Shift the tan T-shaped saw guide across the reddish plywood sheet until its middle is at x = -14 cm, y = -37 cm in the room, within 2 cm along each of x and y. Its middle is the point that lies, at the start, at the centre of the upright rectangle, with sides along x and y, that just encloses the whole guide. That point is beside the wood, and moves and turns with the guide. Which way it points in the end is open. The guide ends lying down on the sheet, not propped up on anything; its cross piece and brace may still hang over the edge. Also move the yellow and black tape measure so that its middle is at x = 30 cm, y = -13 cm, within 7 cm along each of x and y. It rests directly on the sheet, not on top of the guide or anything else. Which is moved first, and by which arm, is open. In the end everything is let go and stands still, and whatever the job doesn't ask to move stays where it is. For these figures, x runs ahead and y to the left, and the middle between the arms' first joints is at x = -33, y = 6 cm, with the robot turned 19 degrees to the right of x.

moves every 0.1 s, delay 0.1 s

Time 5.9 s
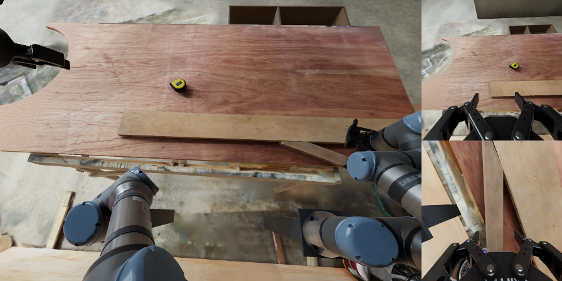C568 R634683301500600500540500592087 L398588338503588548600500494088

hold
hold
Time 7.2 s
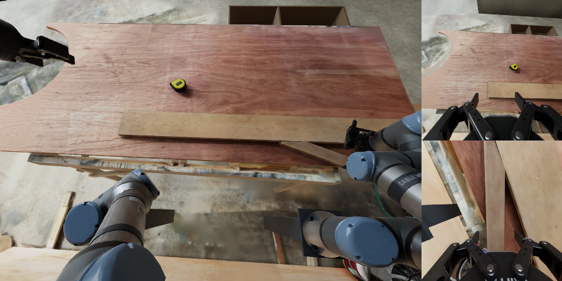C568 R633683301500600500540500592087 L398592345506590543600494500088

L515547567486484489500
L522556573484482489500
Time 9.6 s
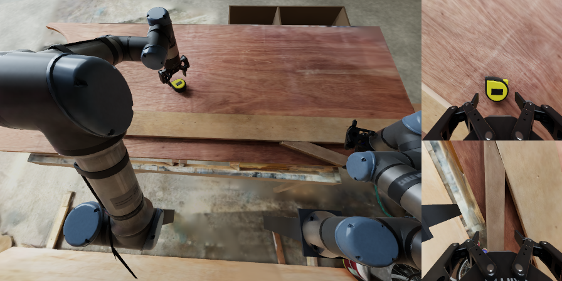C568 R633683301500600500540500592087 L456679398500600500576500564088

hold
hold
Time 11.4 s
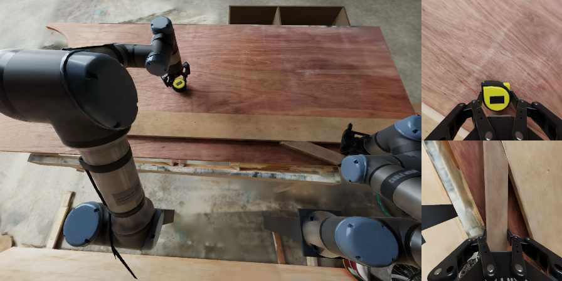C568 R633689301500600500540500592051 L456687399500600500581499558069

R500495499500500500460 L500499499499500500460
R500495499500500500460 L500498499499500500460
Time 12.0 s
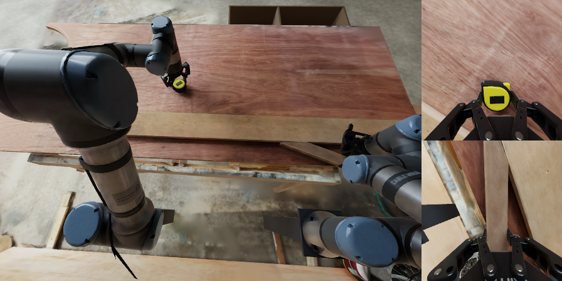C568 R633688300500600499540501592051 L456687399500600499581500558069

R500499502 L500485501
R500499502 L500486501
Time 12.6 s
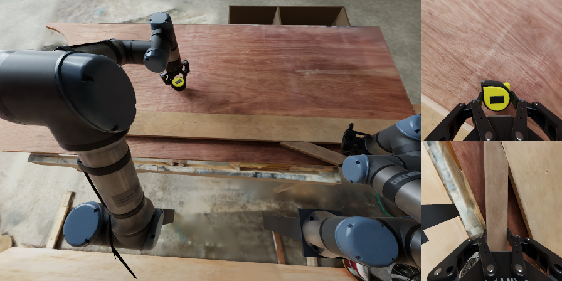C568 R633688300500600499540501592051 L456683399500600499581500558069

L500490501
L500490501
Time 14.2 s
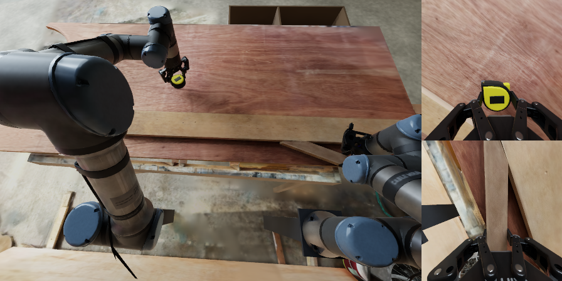C568 R633688300500600500540500592051 L456679399500600499581500558069

L500496501
L500497501
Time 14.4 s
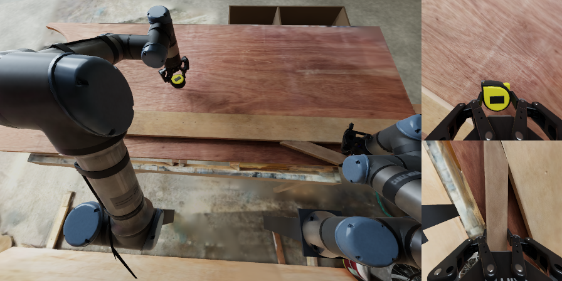C568 R633688300500600500540500592051 L456678399500600499581500558069

L500498501
hold
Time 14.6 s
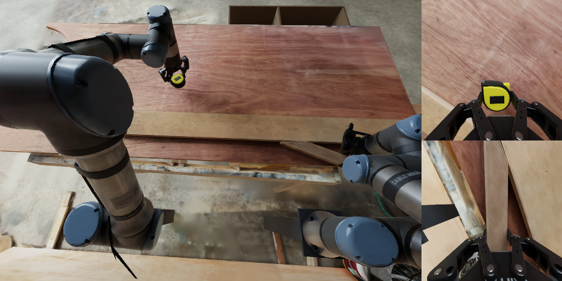C568 R633688300500600500540500592051 L456678399500600499581500558069

hold
hold
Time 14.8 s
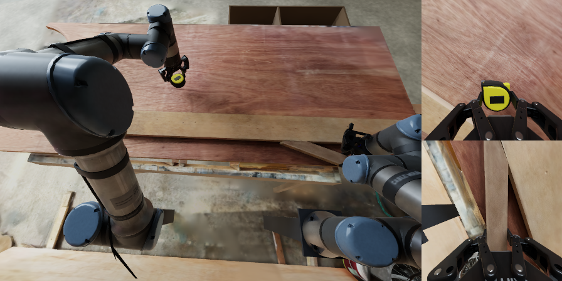C568 R633688300500600500540500592051 L456678399500600500581500558069

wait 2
L514501503
L550502510
L599504514
L643508512
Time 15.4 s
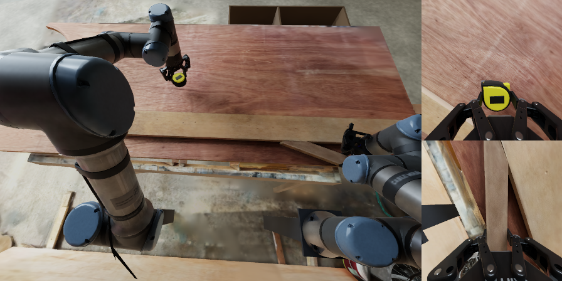C568 R633688300500600500540500592051 L460677400500600500581500558069

L624508508
L632509500
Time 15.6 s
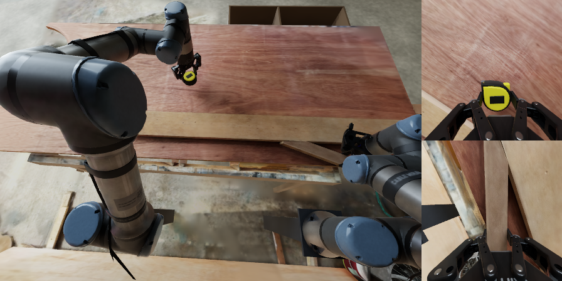C568 R633688300500600500540500592051 L475678402500600500581500558069

L611509494
L581507493
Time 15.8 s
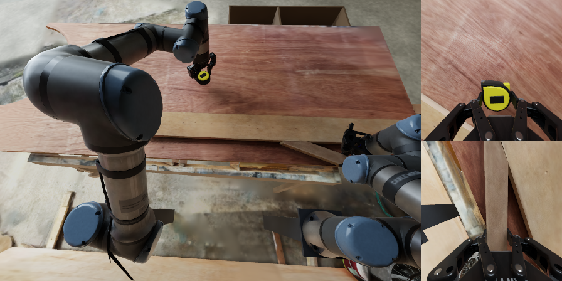C568 R633688300500600500540500592051 L490678403500600500581500558069

L553506494
L529505496
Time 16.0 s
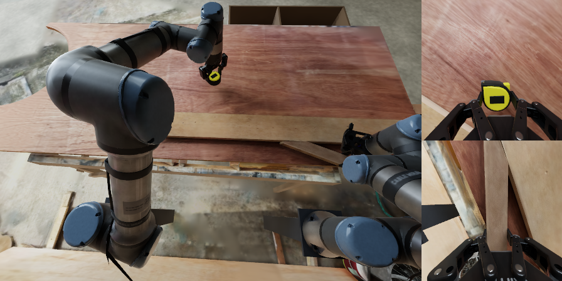C568 R633688300500600500540500592051 L502679402500600500581500558069

L515504497
L508503498
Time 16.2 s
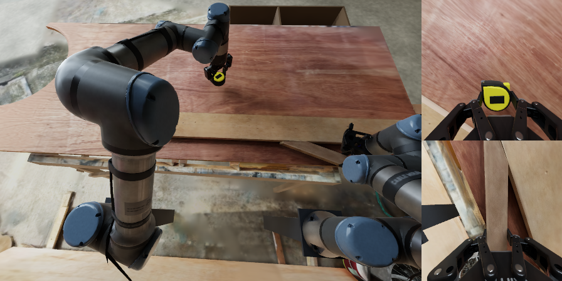C568 R633688300500600500540500592051 L506679402500600500581500558069

L504503498
L502502499
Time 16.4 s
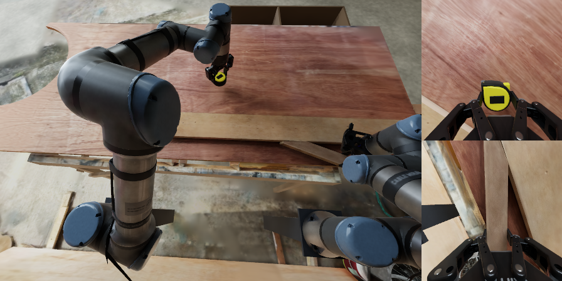C568 R633688300500600500540500592051 L507680402500600500581500558069

hold
hold
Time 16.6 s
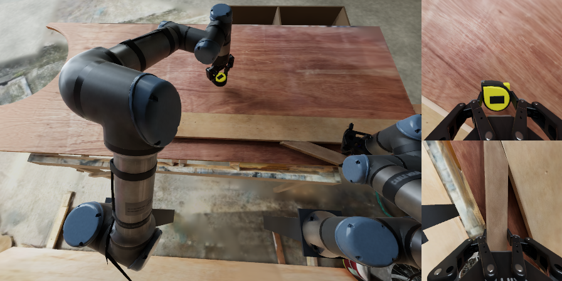C568 R633688300500600500540500592051 L507680401500600500581500558069

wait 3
R500499501 L499500500
R500498501
R500498503 L499502500
R500497505 L499503500
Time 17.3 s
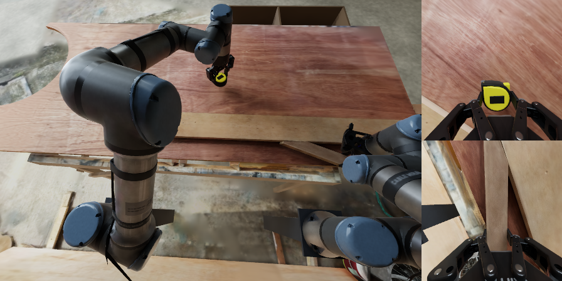C568 R633688300500600499540501592051 L507680401500600499581500558069

R500496508 L499504500
R500496510 L500505500
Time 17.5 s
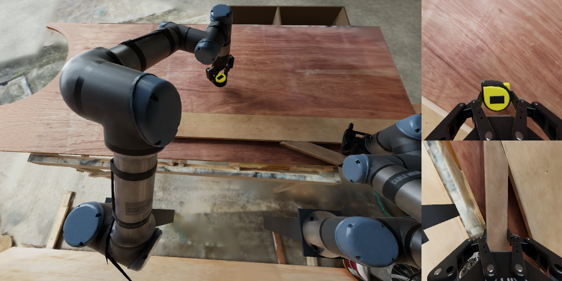C568 R633688300500600499540501592051 L507681401500600499581500558069

R501495513 L500506500
R501495515 L500506500
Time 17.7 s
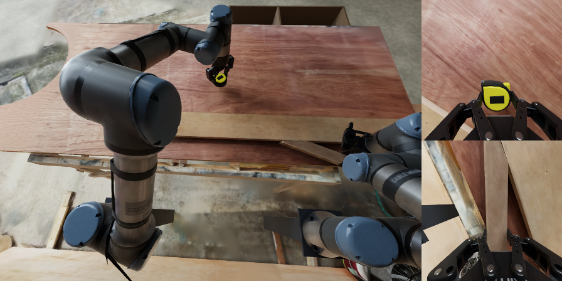C568 R633688301500600499540501592051 L507681401500600500581500558069

R501496517 L500506500
R501496519 L500506500
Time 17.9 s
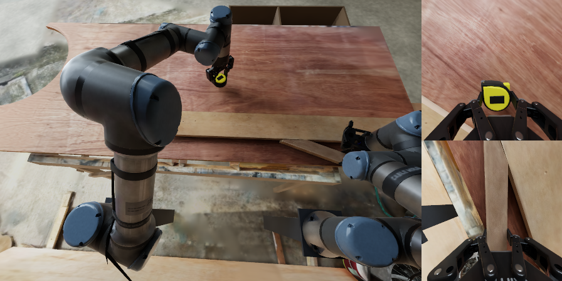C568 R634687302500600499540501592051 L507682401500600500581500558069

R501497520 L500506500
R501497521 L500507500
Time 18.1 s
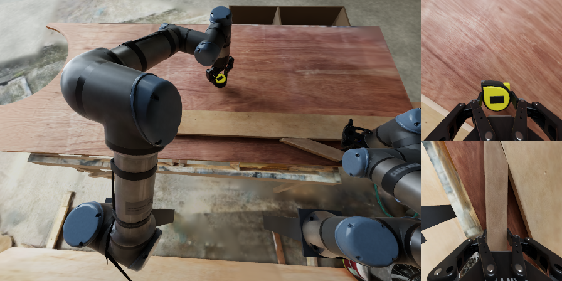C568 R634687304500600499540501592051 L507682401500600500581500558069

R501498517 L500505500
R501498517 L500505500
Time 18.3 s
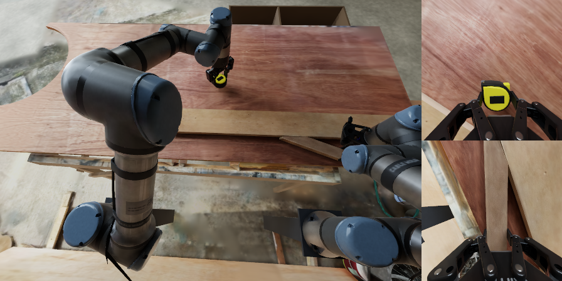C568 R634687306500600499540501592051 L507683401500600500581500558069

R501498516 L500505500
R501498515 L500504500
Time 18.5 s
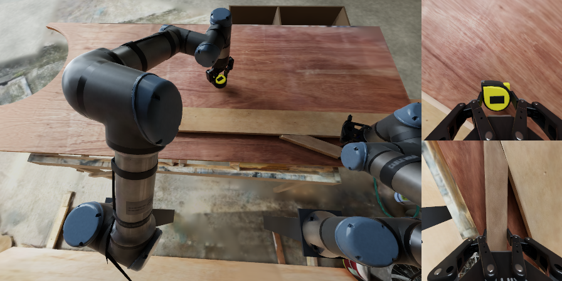C568 R634687308500600499540501592051 L507683401500600500581500558069

R501498515 L500504500
R501498515 L500504500
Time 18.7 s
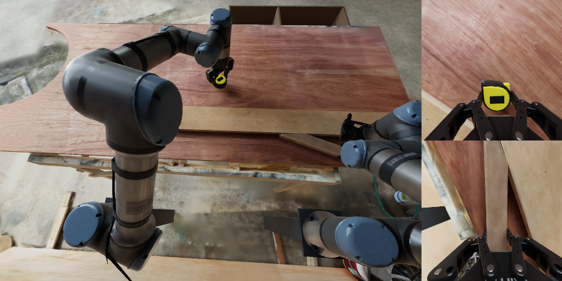C568 R634687309500600499540501592051 L507684401500600500581500558069

R501498514 L500504500
R501498513 L500504500
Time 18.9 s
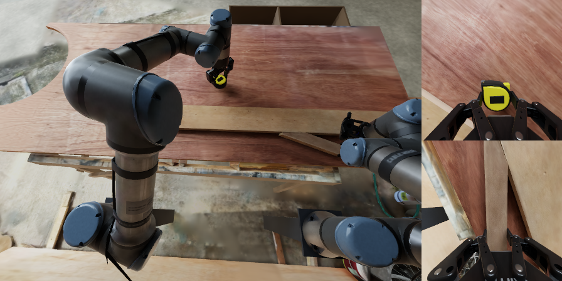C568 R634687311500600499540501592051 L507684401500600500581500558069

R501499512 L500504500
R501499511 L500504500
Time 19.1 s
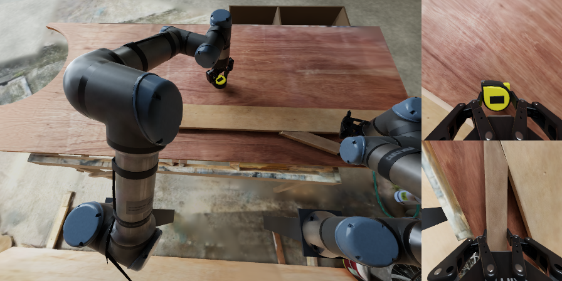C568 R634687312500600499540501592051 L507684401500600500581500558069

R501499510 L500503500
R501499510 L500503500
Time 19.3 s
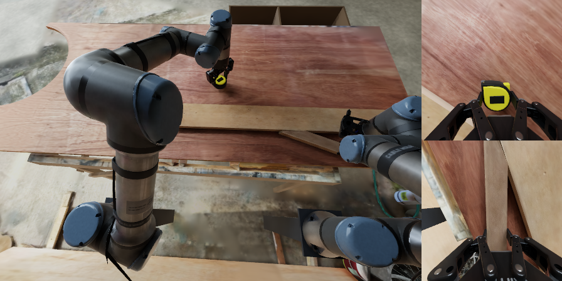C568 R634687313500600499540501592051 L507685401500600500581500558069

R501499509 L500503500
R501499509 L500503500
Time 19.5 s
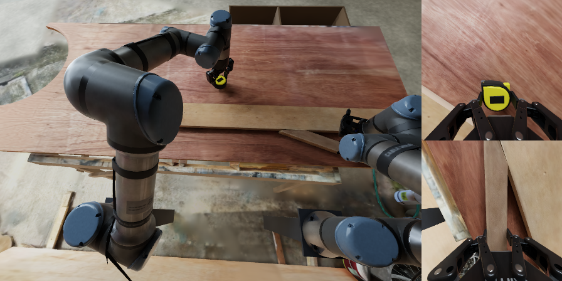C568 R634687314500600499540501592051 L507685401500600500581500558069

R501499508 L500503500
R500499508 L500502500
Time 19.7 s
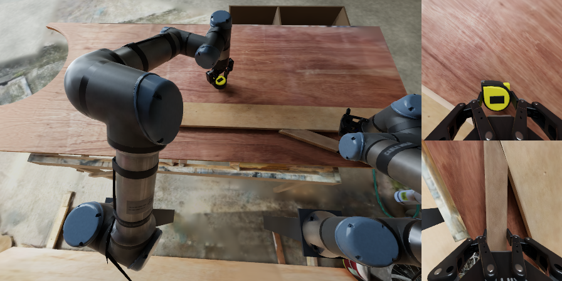C568 R634687315500600499540501592051 L507685401500600500581500558069

R500499508
R500499508 L500501500
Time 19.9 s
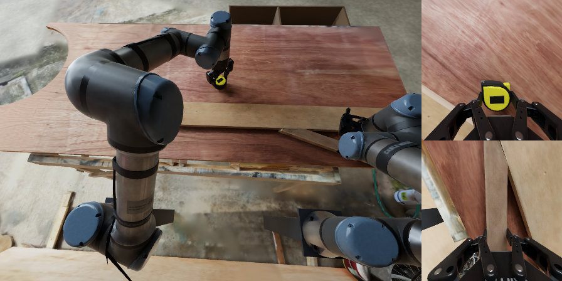C568 R634687315500600499540501592050 L507686401500600500581500558069

R500499507
R500499507 L500501500
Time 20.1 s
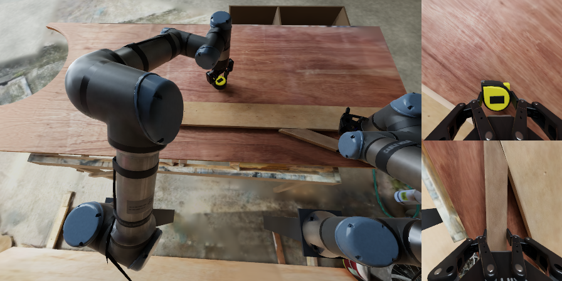C568 R634687316500600499540501592050 L507686401500600499581500558069

R501499507
R501500507
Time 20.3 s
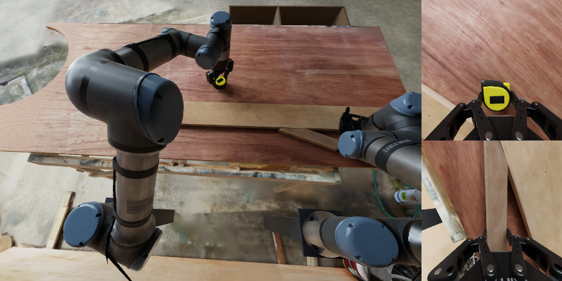C568 R634687316500600499540501592050 L507686401500600499581500558069

R501500507 L500501500
R501500507
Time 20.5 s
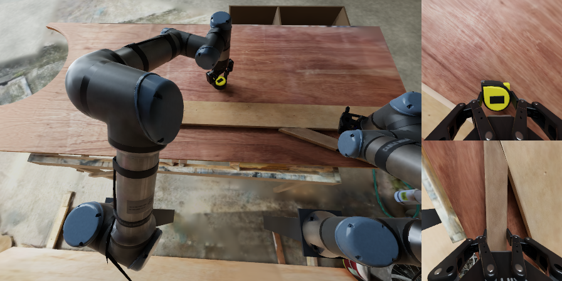C568 R634687317500600499540501592050 L507686401500600499581500558069

R500500507
R500500506
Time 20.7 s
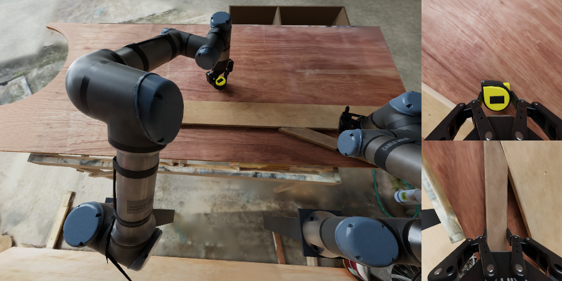C568 R634687317500600499540501592050 L507686401500600499581500558069

R500499505
R500499504
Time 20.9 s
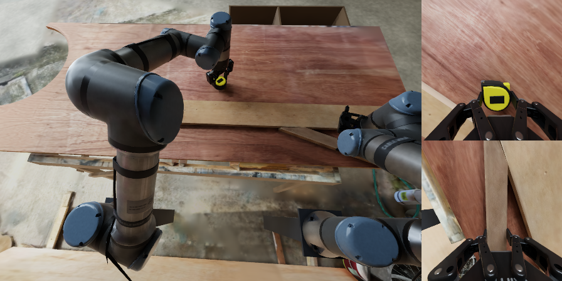C568 R634687318500600499540501592050 L507686401500600500581500558069

R500499503
R500499503
R500499503
R500499503
R500499502
R500499502
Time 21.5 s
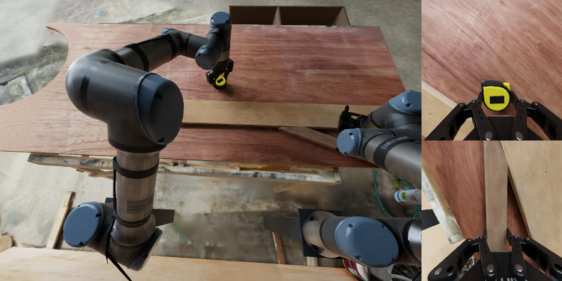C568 R634687318500600499540501592050 L507686401500600500581500558069

hold
hold
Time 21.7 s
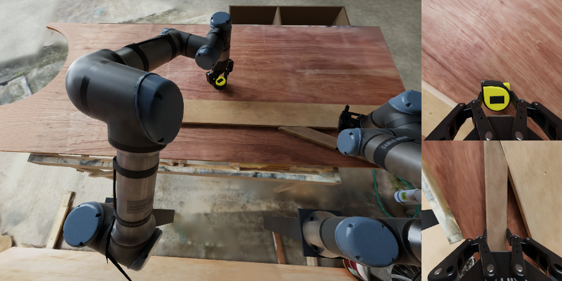C568 R634687318500600499540501592050 L507686401500600500581500558069

hold
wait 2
R500500499500500500522 L500500500500500500519
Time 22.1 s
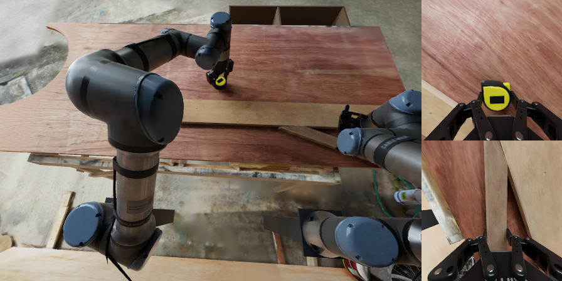C568 R634687319500600500540500592050 L507686401500600500581500558069

R500501499500500500522 L500500500500500500519
R500501499500500500522 L500500500500500500519
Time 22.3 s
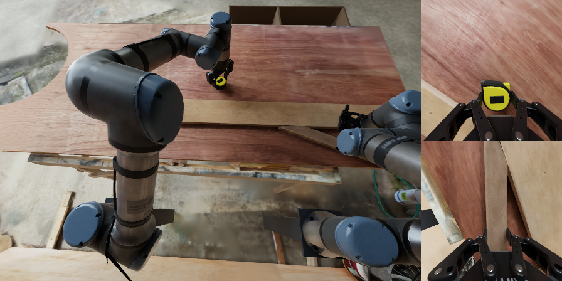C568 R634687319500600500540500592050 L507686401500600500581500558069

R500501499500500500522 L500500500500500500519
R500489499500500500536 L500488500500500500515
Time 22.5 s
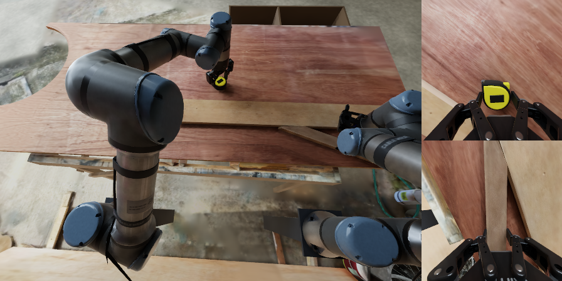C568 R634687319500600500540500592059 L507686401500600499581500558080

R500476497499500500521 L500476500
R500459497499500500515 L500459500
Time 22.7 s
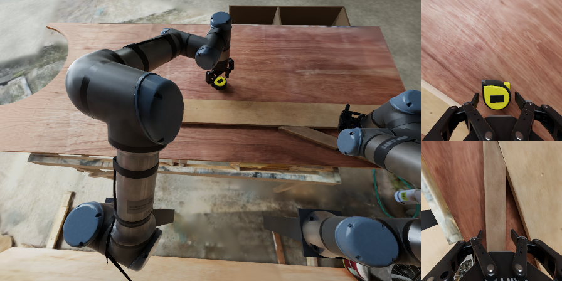C568 R634686319500600501540500592072 L507686401500600499581500558088

R500446498500500500515 L500443501
R500449498500500500506 L500446501
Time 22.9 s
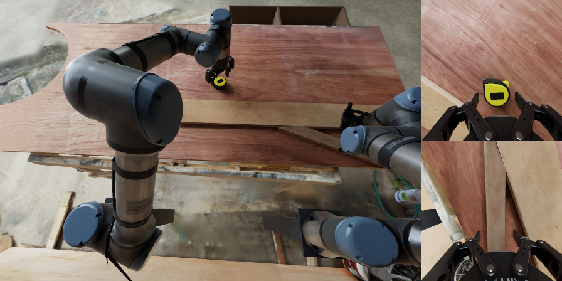C568 R634682319500600500540500592084 L507682401500600499581500558088

R500457498 L500453501
R500471498 L500467501
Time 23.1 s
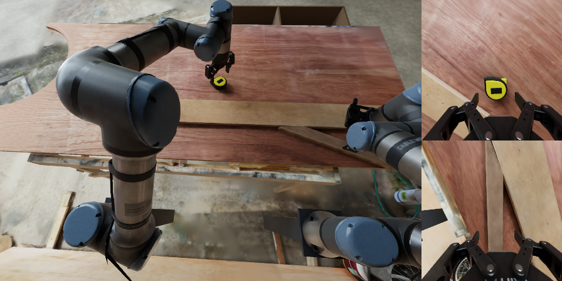C568 R634675319500600501540500592087 L507676401500600499581500558088

R500483498 L500479501
R500491499 L500488500
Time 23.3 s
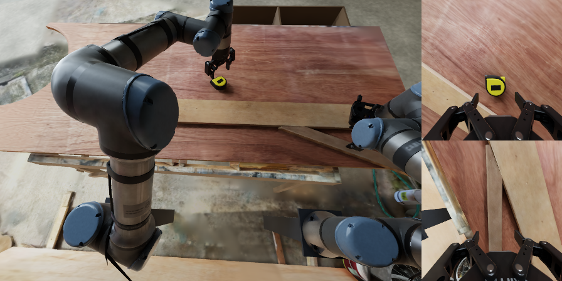C568 R634671319500600501540499592087 L507672401500600499581500558088

R500496499 L500493500
L500496500
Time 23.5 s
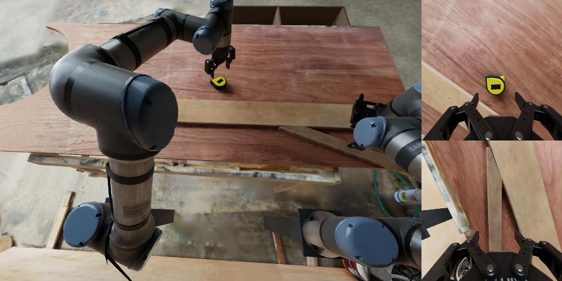C568 R634670319500600501540499592087 L507670401500600499581500558088

L500498500
hold
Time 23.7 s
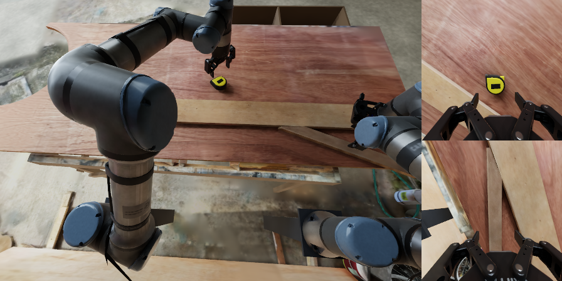C568 R634669319500600500540500592087 L507669401500600499581500558088

hold
hold
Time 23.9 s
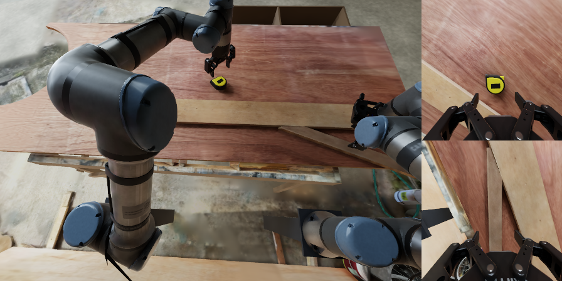C568 R634669319500600500540500592087 L507669401500600500581500558088

hold
hold
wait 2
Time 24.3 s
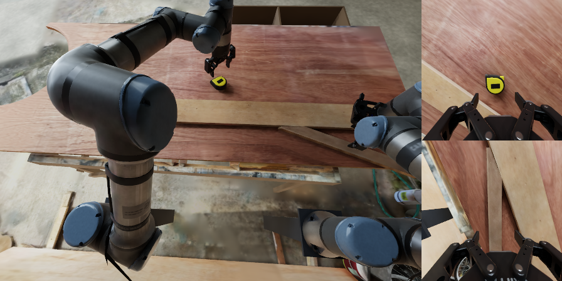C568 R634670319500600500540500592087 L507669401500600500581500558088

hold
hold
